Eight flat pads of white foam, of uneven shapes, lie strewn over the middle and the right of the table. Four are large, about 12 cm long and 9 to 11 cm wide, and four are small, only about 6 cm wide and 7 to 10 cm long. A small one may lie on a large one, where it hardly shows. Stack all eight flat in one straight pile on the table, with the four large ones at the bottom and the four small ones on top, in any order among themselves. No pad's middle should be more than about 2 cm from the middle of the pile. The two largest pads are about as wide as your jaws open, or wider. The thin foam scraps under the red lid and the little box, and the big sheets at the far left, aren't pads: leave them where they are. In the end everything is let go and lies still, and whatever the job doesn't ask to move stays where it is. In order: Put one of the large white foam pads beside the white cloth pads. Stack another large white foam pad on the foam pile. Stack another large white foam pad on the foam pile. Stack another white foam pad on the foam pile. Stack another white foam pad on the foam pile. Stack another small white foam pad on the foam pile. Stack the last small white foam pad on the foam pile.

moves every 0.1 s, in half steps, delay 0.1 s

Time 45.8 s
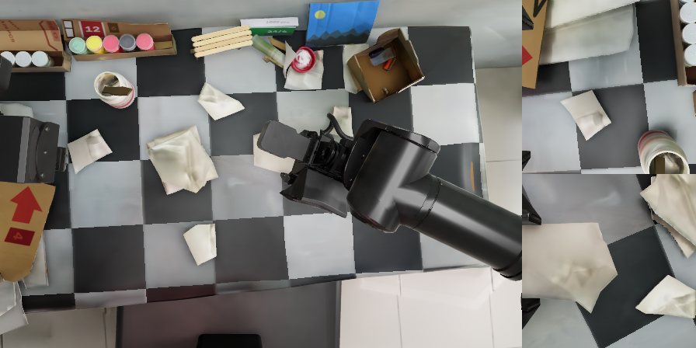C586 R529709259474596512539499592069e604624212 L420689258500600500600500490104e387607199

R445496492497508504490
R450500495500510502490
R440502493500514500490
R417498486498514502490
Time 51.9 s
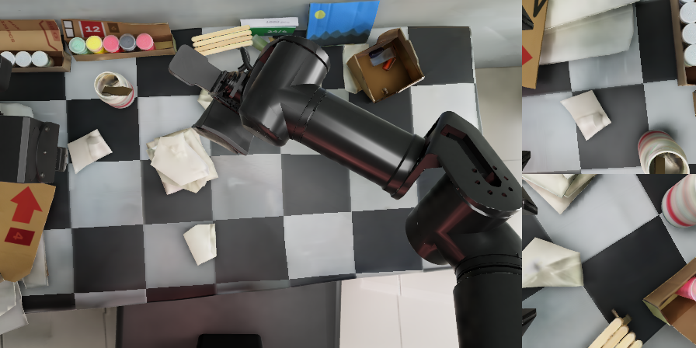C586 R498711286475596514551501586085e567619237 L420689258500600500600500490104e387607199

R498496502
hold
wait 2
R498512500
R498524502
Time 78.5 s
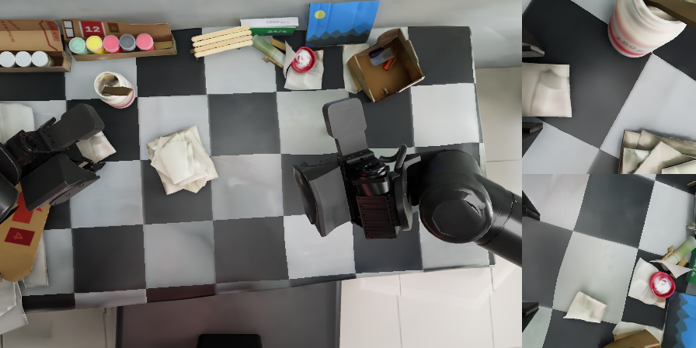C586 R545689257491595529596500529075e620609205 L434718264525596515551500414060e390613198

L502498502500500500486
L502498502500500500487
L502498502500500500489
L502498502500500500489
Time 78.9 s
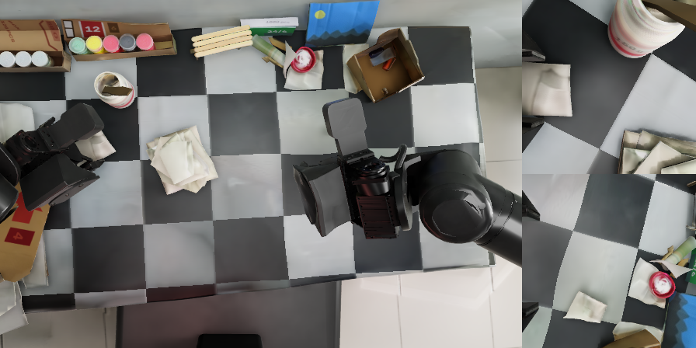C586 R545689257491595529596500529075e620609205 L434718264525596515551500414055e390612198

L502498502500500498493
L502500500500500498493
L498492500500500500493
L496484499
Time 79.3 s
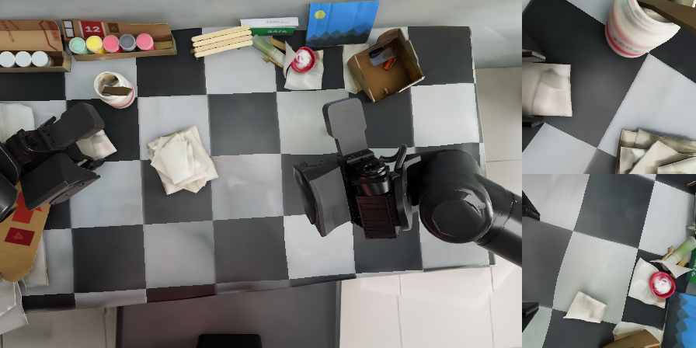C586 R545689257491595529596500529075e620609205 L434718264525596515551500414055e389612198

L500468502
L502456502
L501460504
L504472503
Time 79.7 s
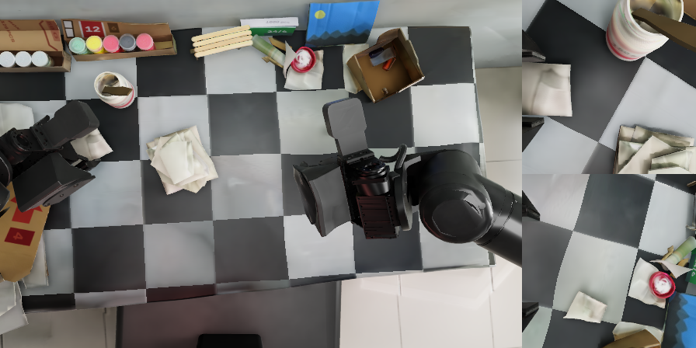C586 R545689257491595529596500529075e620609205 L434711264525596515551500414055e387609198

L502486500
L500494500
hold
hold
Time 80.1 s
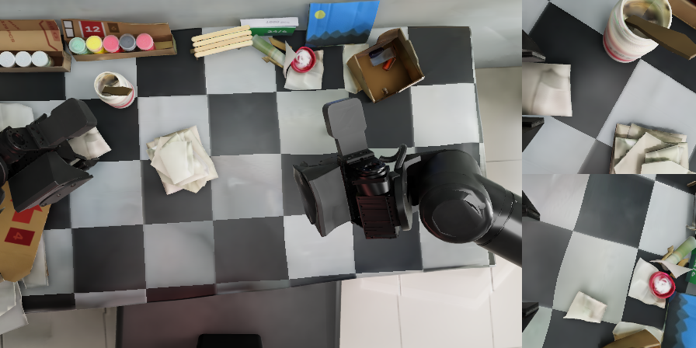C586 R545689257491595529596500529075e620609205 L434710264525596515551500414055e387608197

hold
L512494500500498500490
L522488499500494500490
L547476497502490498490
L564470493500486498490
L558476492500490498490
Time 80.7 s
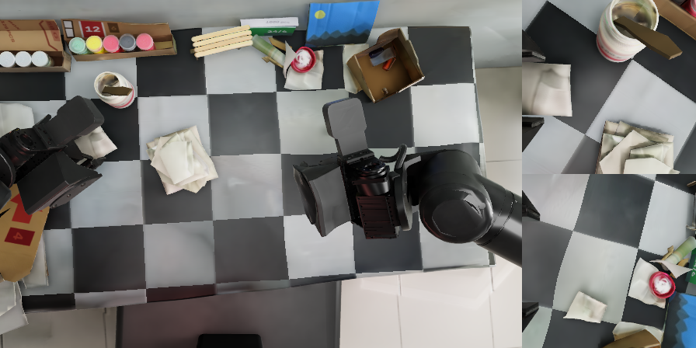C586 R545689257491595529596500529075e620609205 L441706263524596517558500418055e388610198

L555480496500490498490
L560482492500484500490
L570480492500486498490
L570486492500486498490
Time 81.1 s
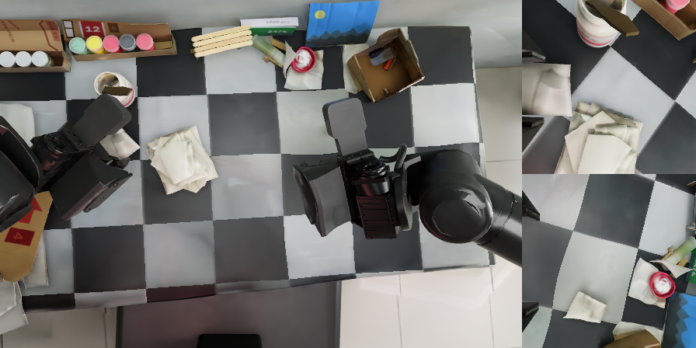C586 R545689257491595529596500529075e620609205 L453701262522596520565500424055e393615201

L570494492500482498490
L570498490498484498490
L560502491498484500490
L553502494498486500490
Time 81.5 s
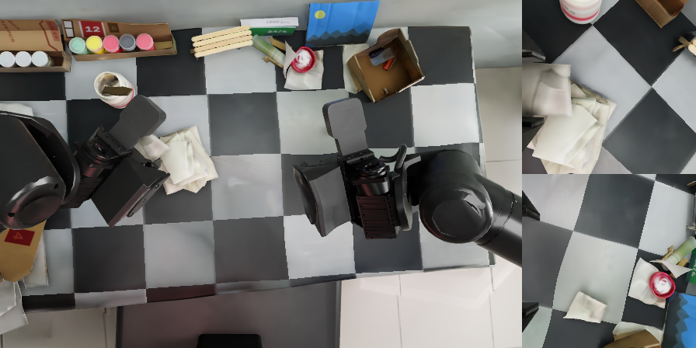C586 R545689257491595529596500529075e620609205 L466700261519595523574501432055e402624202

L548506493498488498490
L535506495500490498490
L521506495498494500490e507500507
L517508496498494500490e502494512
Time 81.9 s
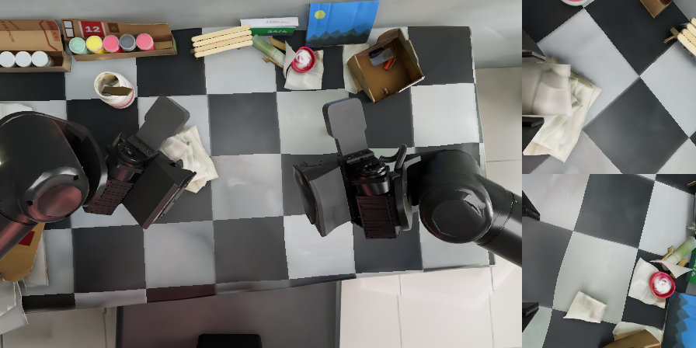C586 R545689257491595529596500529075e620609205 L475700259519595523578499437055e408629202

L512510502
L515512496500496500490
L517510496
L515510496498496500490
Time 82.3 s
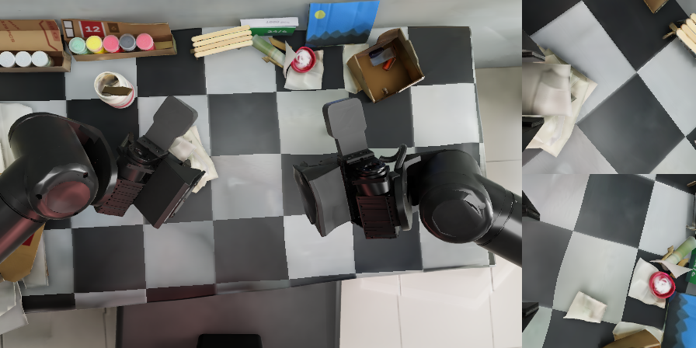C586 R545689257491595529596500529075e620609205 L477702260518595524579500439055e409629204

L508508497e501494508
L504510499e495492507
L498514500
L498512500500498500521
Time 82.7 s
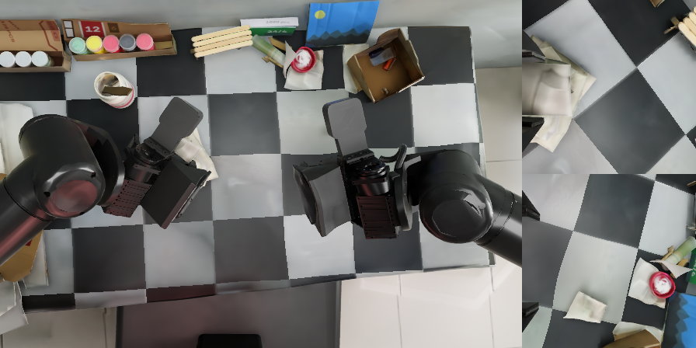C586 R545689257491595529596500529075e620609205 L478703259518595524580500440055e410628204

L500506500500498500521
L500504498500500500516
L498504498500500500505
hold
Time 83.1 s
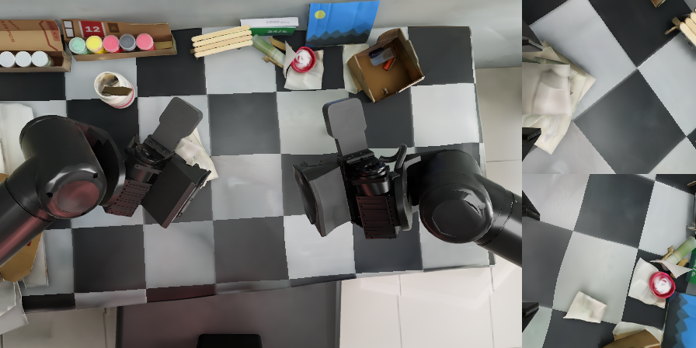C586 R545689257491595529596500529075e620609205 L478704260518595524580499440074e409629204

hold
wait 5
R505508507500502500500 L498490500
R512516516500506500500 L494482499
R524532532500514498500 L471472502500494500500
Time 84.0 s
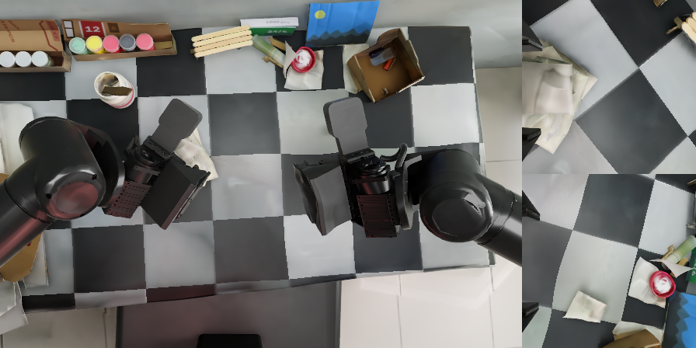C586 R547690258492595529596500527075e620609205 L478703259518595524580499441074e408628203

R528542544498518500500 L449468503500490500500
R523536536498516500500 L455476504502492502500
R523532538500516500496 L451482501502492500500
R524534542502516500500 L442484498500490498500e455472479
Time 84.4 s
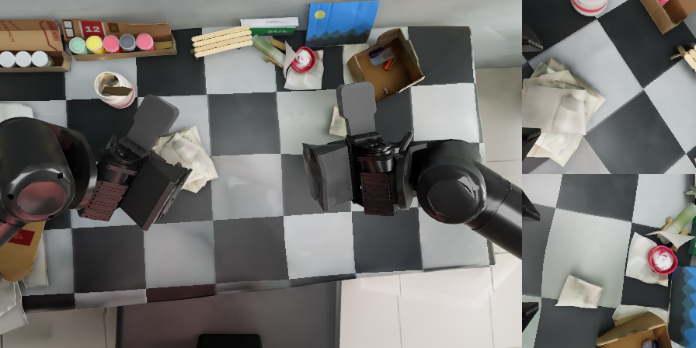C586 R551697265495596528599500516075e618612206 L469698259517595525584500445074e402625200

R530540547502518498500 L425484501500488500500e451468477
R520528531500512500500 L455488502500494500500
R516524527500512500500 L455488504500492500500
R519528535500514500500 L443486500500490500500
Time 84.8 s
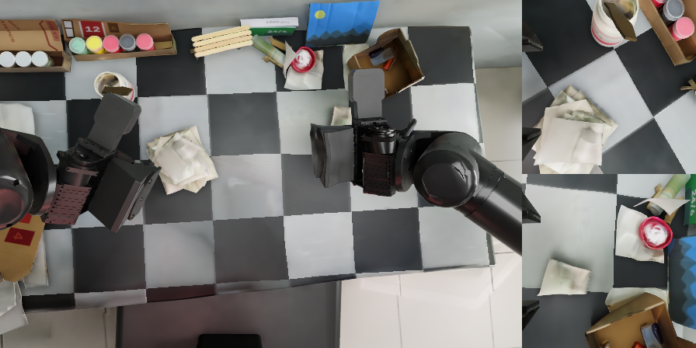C586 R556704272498596529600500506072e615615207 L457696259515595526587499451074e394620196

R522532542500516500500 L425484503500488500500
R516520531502510500500 L453488501500492498500
R509510522502506500500 L451488501500492500500
R506508517502506500500 L444486498500490500500
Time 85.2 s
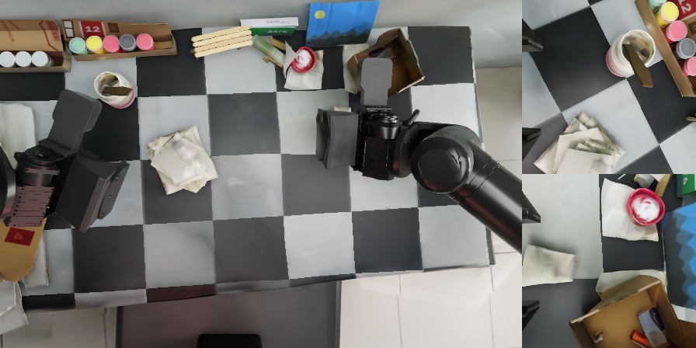C586 R560709277500596529600500499072e613617208 L445693259513596526590499457074e388615191

R507510519502506500500 L425482501502486500500
R504506515 L453488501500492500500
R501502508 L460490500500494500500
R497498506 L460490500500492500500
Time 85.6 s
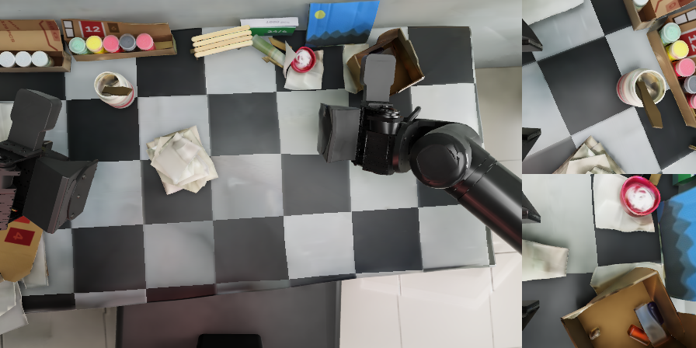C586 R561710279501596529600500496072e612617209 L434691258512596527593499463074e383610187

R497498506 L451490503502490500500
R497498506 L465492501500494500500
R497498506 L470494500500496500500
L480494501
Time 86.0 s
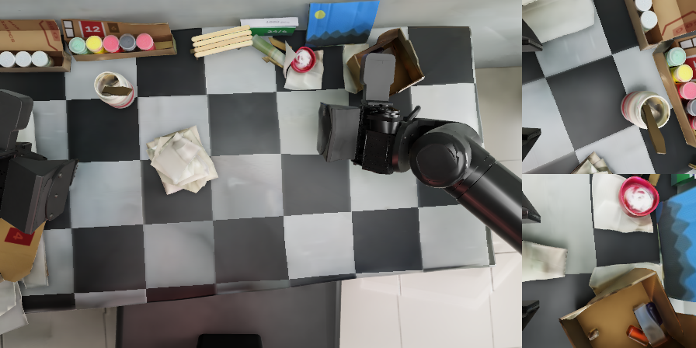C586 R561710279501596529600500496072e612617209 L427690258510595528594499467074e381606184

L479494503500496500500
L484496502
L484496502500496500500
L486498502
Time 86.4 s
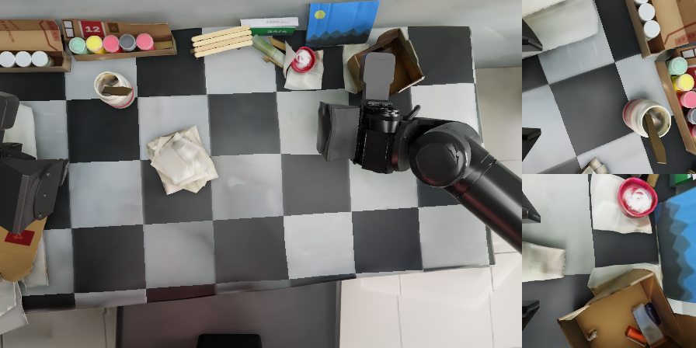C586 R561710279501596530600500496072e612618209 L423689258510595528595499469074e379605183

L486498502
L486498502500496500500
L488498502
L493498503
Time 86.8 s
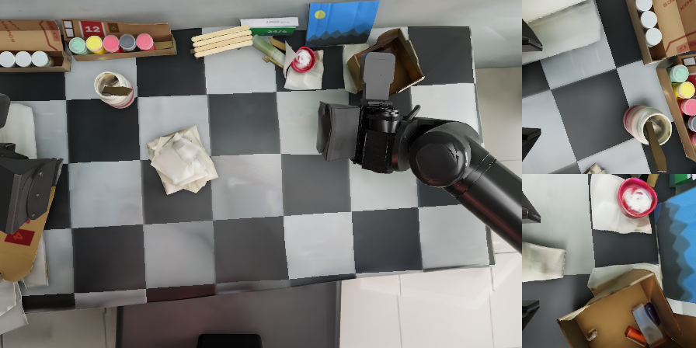C586 R561710279501596530600500496072e612618209 L421688258509595528595499470074e379604182

hold
hold
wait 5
R500512500
R502522500500502500500
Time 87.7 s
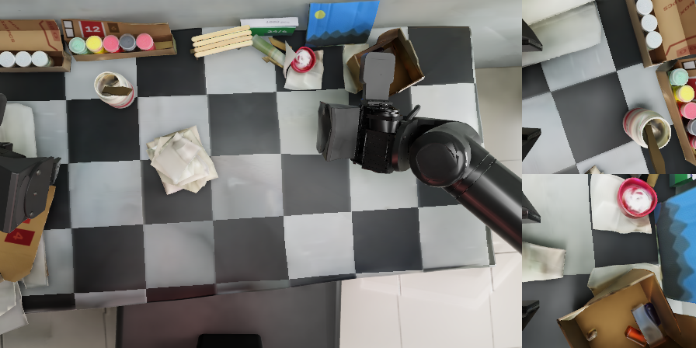C586 R561711280501595530600500496072e611618209 L421688259509595528596499471074e379604182

R502538498
R501550494
R501544490
R501532490
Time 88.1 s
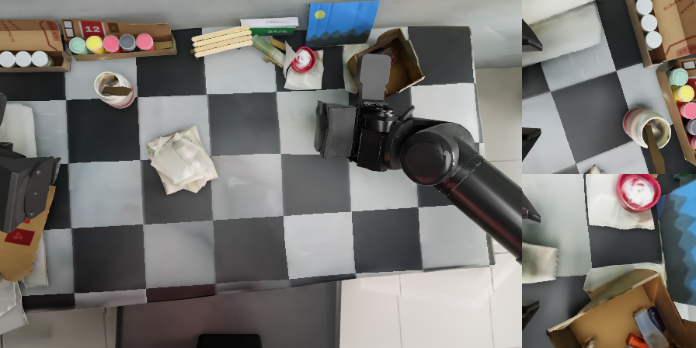C586 R561718281501595530600500496072e609620210 L421688259509595528596499471074e379604182

R501514492498500500493
R499502490498500500493
R501496492498500500486
R503496492498500500486
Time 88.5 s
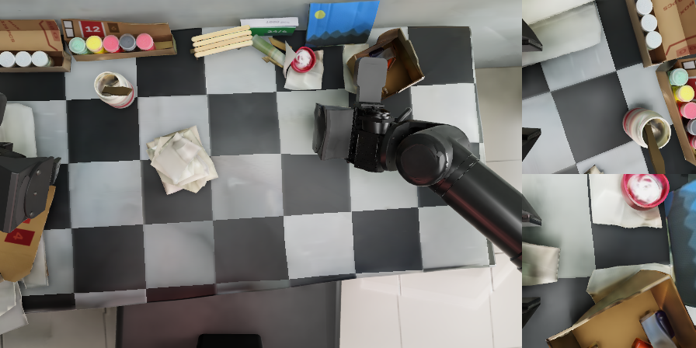C586 R561719280501595530600500496063e608621210 L421688259509595528596499471074e379604182

R505498495498500500486
R503500496500500500486
R503500496500500500486
R503500496500500500487
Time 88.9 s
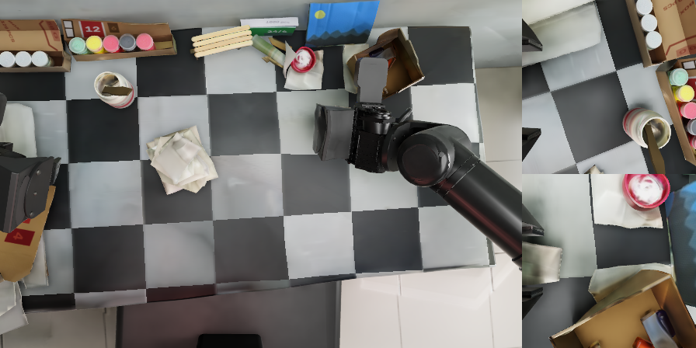C586 R561718280501595530600500496045e609621210 L421688259509595528596499471074e379604182

R503502496498500500492
R501502496498500500493
R501502496500500500493
R500502498500500500494
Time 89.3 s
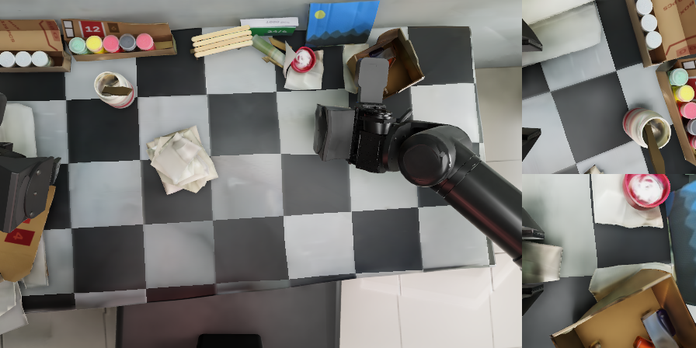C586 R561718280501596530600501496043e609621210 L421688259509595528596499471074e379604182

R500494498
R500486498
R500468500
R499454504
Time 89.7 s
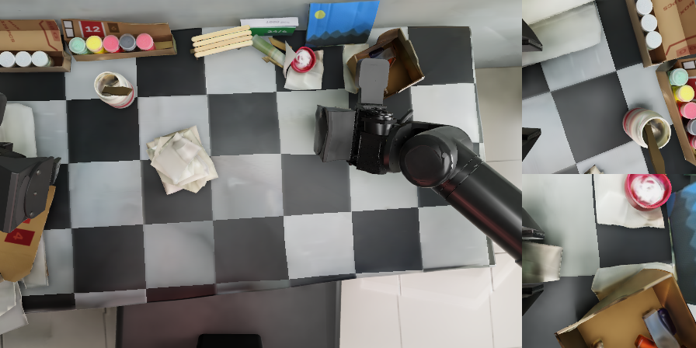C586 R561716279501596529600500496043e610620209 L421688259509595528596499471074e379604182

R499460506
R499468508
R499482504
R501490506
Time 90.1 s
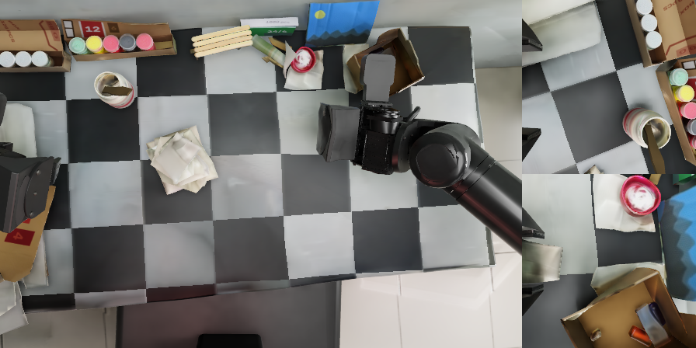C586 R561710279501596529600500496043e612618209 L421688259509595528596499471074e379604182

R501496504
R499496504
R499496504
R499496504
R501496504
R501498504
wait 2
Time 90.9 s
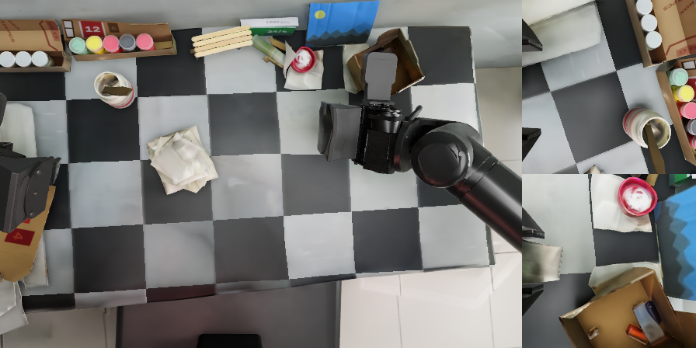C586 R561710279501596529600500496043e612617209 L421688259509595528596499471074e379604182

hold
R486498498
R471494494
R443490486500496500490
R430488482500494500490
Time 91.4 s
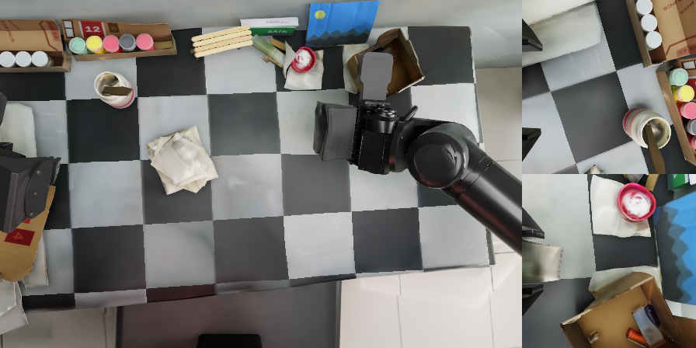C586 R557708279502595530600499496043e611619210 L421688259509595528596499471074e379604182

R432490480498494502490
R432488482498494502490
R430486482500494500490
R420486478500492502490
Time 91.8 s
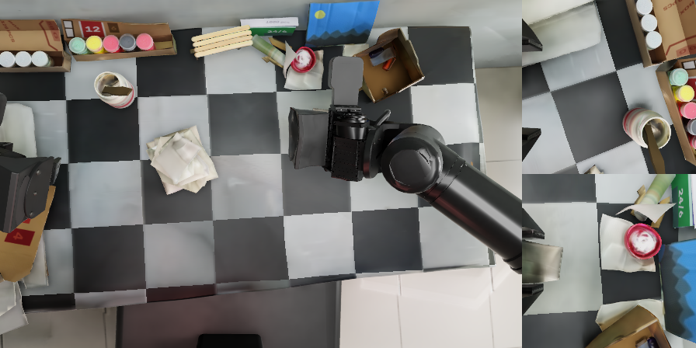C586 R544705276501596530600499499042e606622211 L421688259509595528596499471074e379604182

R448494484
R449492487e474522500
R442488483500496500490e467526501
R420486478500494502490
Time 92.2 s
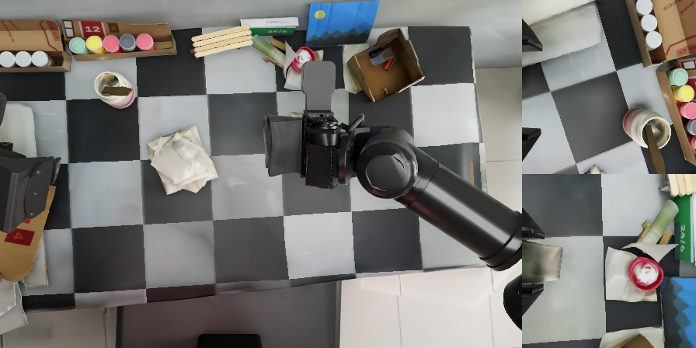C586 R533703273500596530600500502042e601626212 L421688259509595528596499471074e379604182

R452494485
R452494485500494502490
R442490483
R422486479500494500490
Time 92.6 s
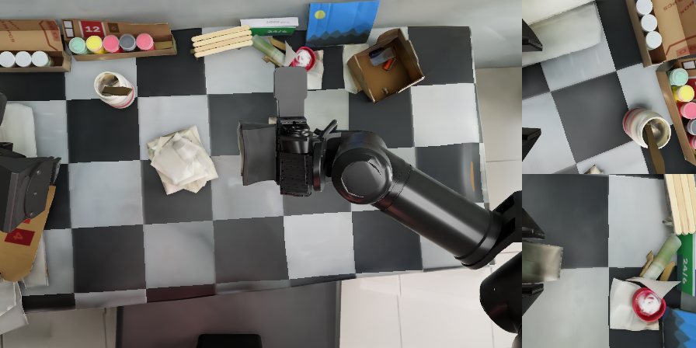C586 R522701270499596529600500504042e595629213 L421688259509595528596499471074e379604182

R450490485
R451492487500494500490
R441492485
R420490480500494502490
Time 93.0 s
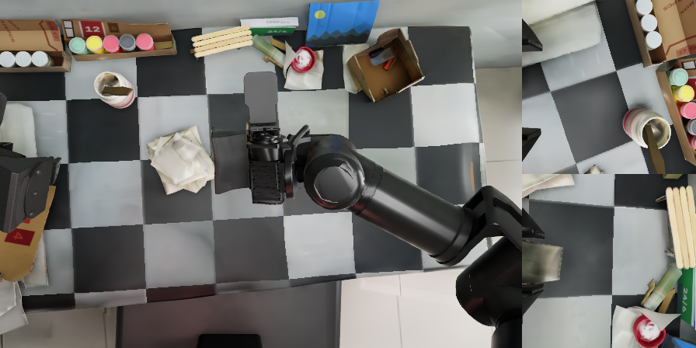C586 R511699268498596529600500507042e588632215 L421688259509595528596499471074e379604182

R451496487
R455500487500496500490
R443500486500496498490
R423498477500492500490
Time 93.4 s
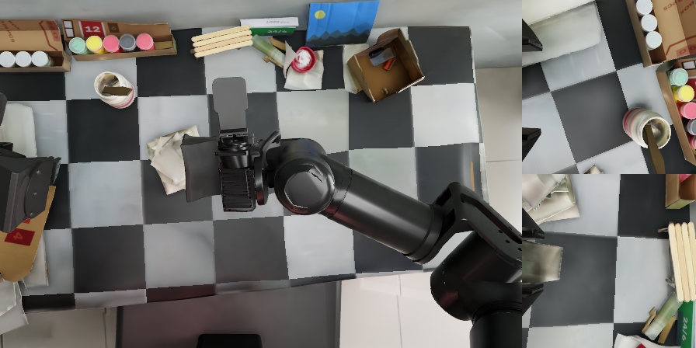C586 R500698265497596529600500509042e580634217 L421688259509595528596499471074e379604182

R452500485
R455502487e469496516
R451502489500496498490e463494519
R442500483500492500490
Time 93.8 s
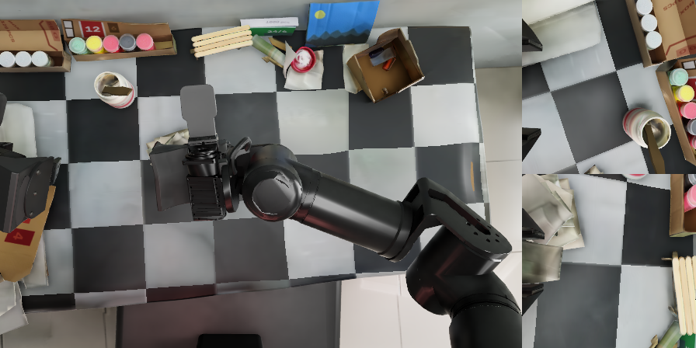C586 R489698263496596529599500512042e572635219 L421688259509595528596499471074e379604182

R456502485
R475502492
R481506493e486490514
R481510493e487488518
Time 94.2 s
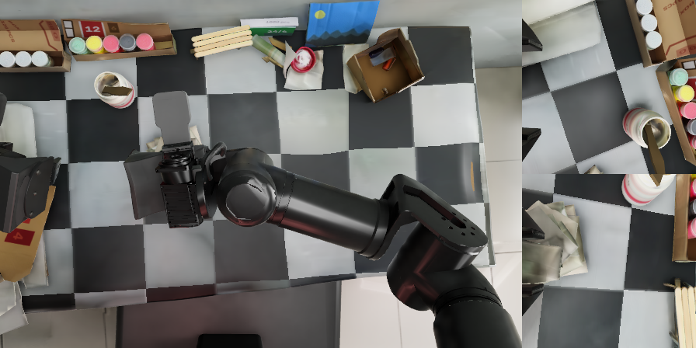C586 R483698261496596529599501513042e566635220 L421688259509595528596499471074e379604182

R481510493
R483508493500496498490
R485506494
R485506494
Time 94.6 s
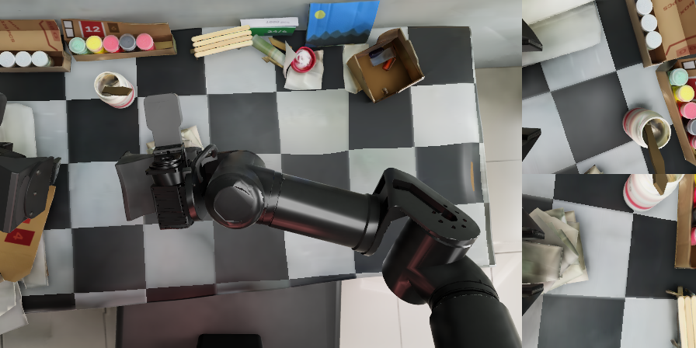C586 R480700260496596529599500514042e564633223 L421688259509595528596499471074e379604182

R491504495e498488516
R496508497e501486518
R500512500
R502512498
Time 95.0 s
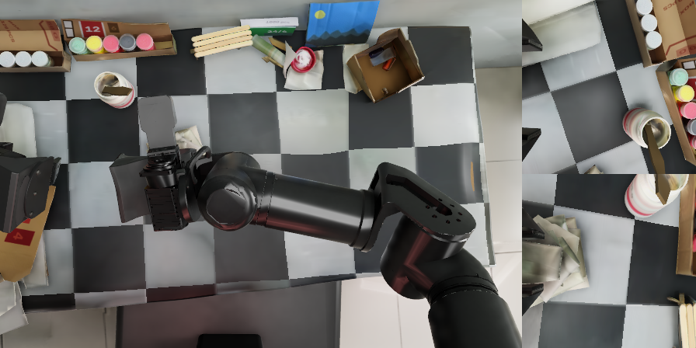C586 R478701260496596529599500514042e563632224 L421688259509595528596499471074e379604182

R501508496500498500525
R498504498500498500525
R500502498500498500519
R500502498500498500506
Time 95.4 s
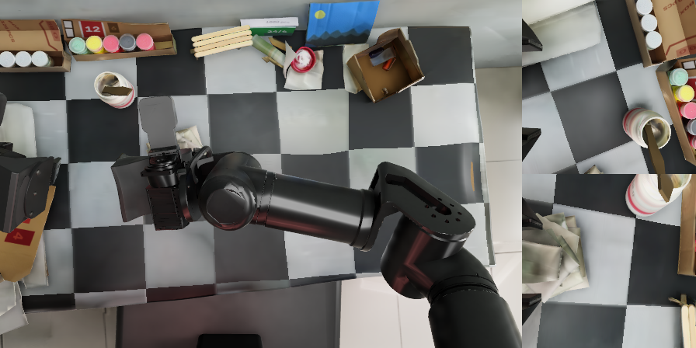C586 R478702260495596529599500515065e563632225 L421688259509595528596499471074e379604182

hold
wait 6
R500490500
R500482500
R511464494
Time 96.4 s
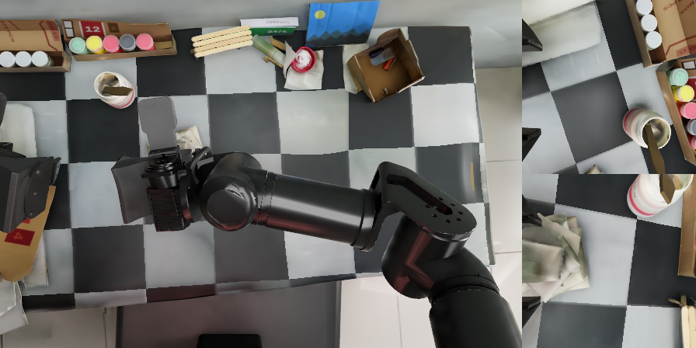C586 R478700259495596529599500516066e565632225 L421688259509595528596499471074e379604182

R523450491
R541452484500502500514e553484510
R554460476500502502514e564482507
R554470476500500500510
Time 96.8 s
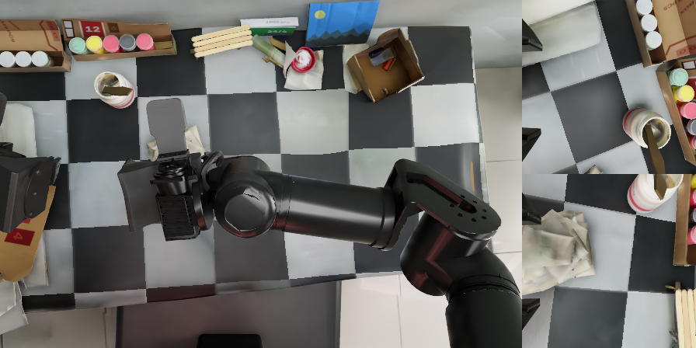C586 R486692256495596529599500515077e573630225 L421688259509595528596499471074e379604182

R556474474500500500515
R557474470500500500512
R563476469498500500509
R537484479e542476504
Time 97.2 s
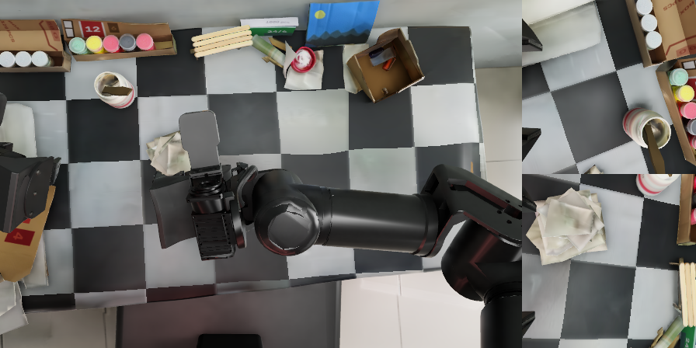C586 R497686251496595529599500516090e584627224 L421688259509595528596499471074e379604182

R533488485500502500511e537474507
R535484485500500500510
R537486483500500500508
R528488486
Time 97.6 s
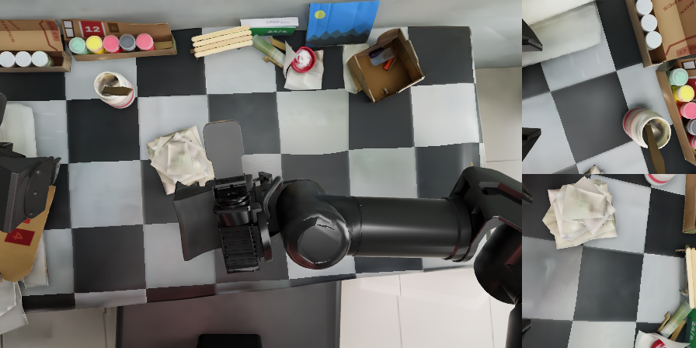C586 R504684248495596529599500515101e592623224 L421688259509595528596499471074e379604182

R522490487e523478505
R518494490e519476511
R515494494
R513494494
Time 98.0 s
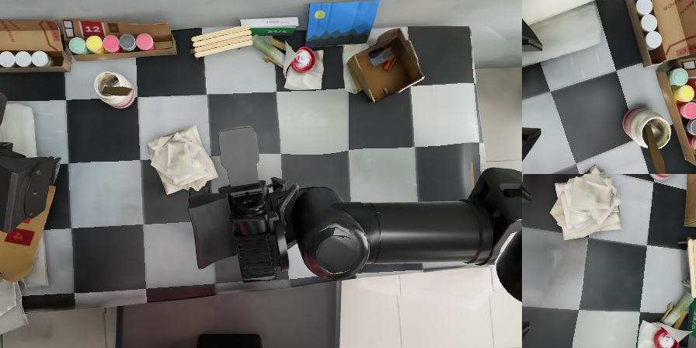C586 R508682246495595530599500515101e596620224 L421688259509595528596499471074e379604182

R511496494
R511496494e511480510
R511496494e510476514
R510496497
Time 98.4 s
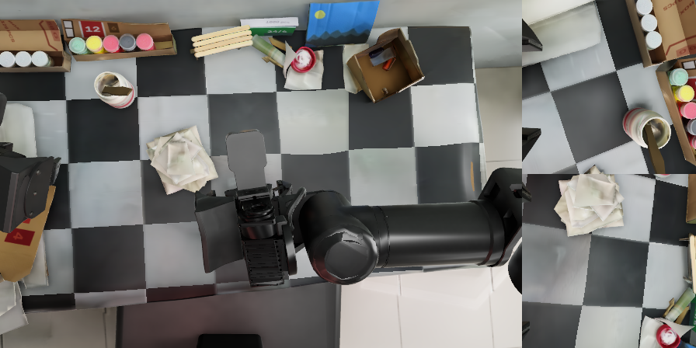C586 R510681245495595529599500515101e598617225 L421688259509595528596499471074e379604182

R506498499
hold
hold
hold
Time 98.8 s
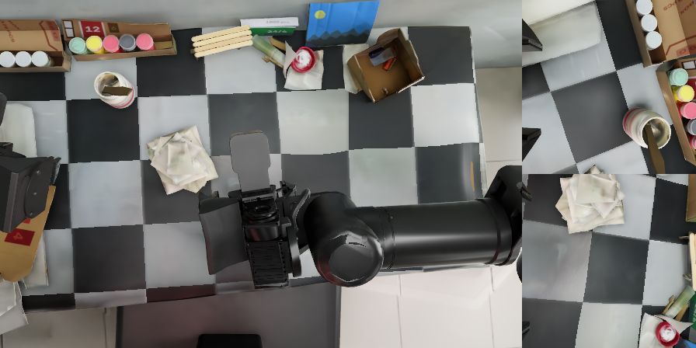C586 R511681245495595530599500515101e599616225 L421688259509595528596499471074e379604182

hold
hold
hold
hold
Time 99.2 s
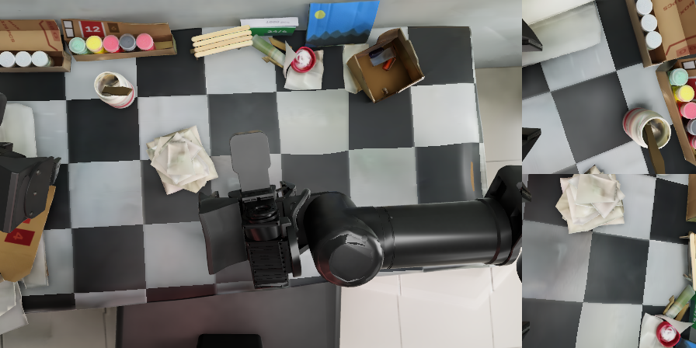C586 R511681245495595529599500515101e599616225 L421688259509595528596499471074e379604182

hold
hold
hold
hold
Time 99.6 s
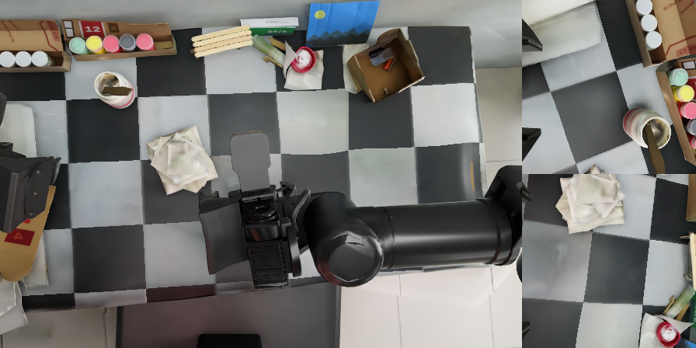C586 R511681245495596529599500515101e599616225 L421688259509595528596499471074e379604182

hold
hold
hold
hold
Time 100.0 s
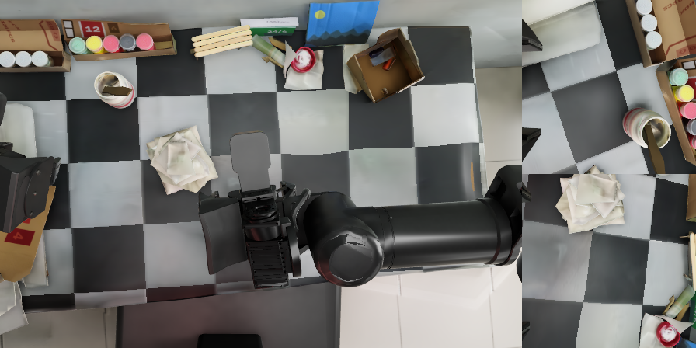C586 R511681245495596529599500515101e599616225 L421688259509595528596499471074e379604182

done
